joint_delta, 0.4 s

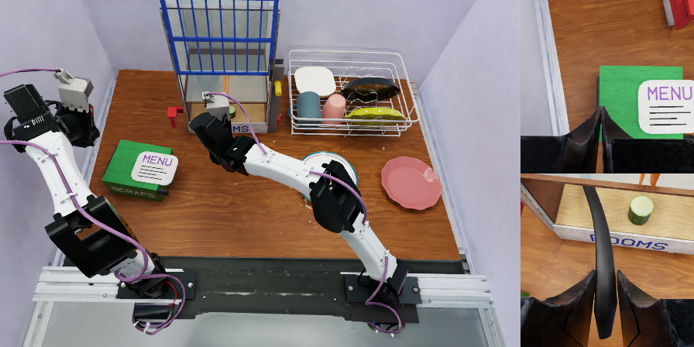R joints 57 137 118 -15 41 24, 423 166 128, 90 17 -41, 18 -98 0, 22. L joints 36 85 81 -47 33 35, 337 465 216, 76 -13 -64, -17 -99 0, 0. Camera -168 68 934, 49 -3 -87, 1 -100 5

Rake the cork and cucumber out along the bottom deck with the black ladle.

R497504494494503510478
